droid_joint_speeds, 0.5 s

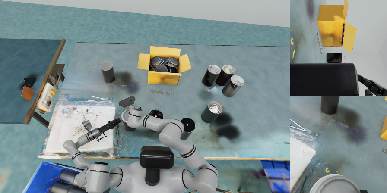R joints -38 -94 -14 -56 -49 -52 229, 421 105 190, 52 5 -85, 40 -90 19, 0. L joints -6 -110 48 64 75 100 -176, 353 215 170, 55 -84 0, 0 -1 100, 18. Camera -82 45 1189, 53 0 -85, 2 -100 2

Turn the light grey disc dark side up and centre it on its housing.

[-0.01, 0.00, -0.01, -0.03, -0.02, 0.05, 0.01, 1.00, 0.00, 0.00, 0.00, 0.00, 0.00, 0.00, 0.00, 0.70]
